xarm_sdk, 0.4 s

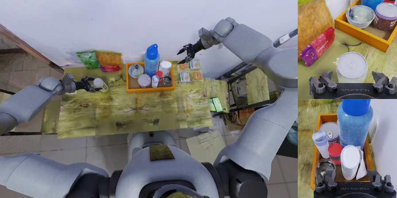R 613 -205 233, 5 57 -82, 100 -8 0, 69. L 520 362 131, 34 -55 -77, -85 -53 1, 86. Camera 160 34 957, 25 -3 -97, -8 -100 1
right.set_servo_cartesian([612.9, -204.8, 233.3, 179.8, -35.1, 85.8])
right.set_gripper_position(579)
left.set_servo_cartesian([519.7, 362.2, 130.9, 179.6, -40.0, -57.4])
left.set_gripper_position(715)

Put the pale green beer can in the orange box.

right.set_servo_cartesian([612.9, -204.5, 233.3, 179.8, -35.1, 85.7])
right.set_gripper_position(577)
left.set_servo_cartesian([524.9, 356.8, 124.0, 179.9, -40.0, -57.6])
left.set_gripper_position(688)
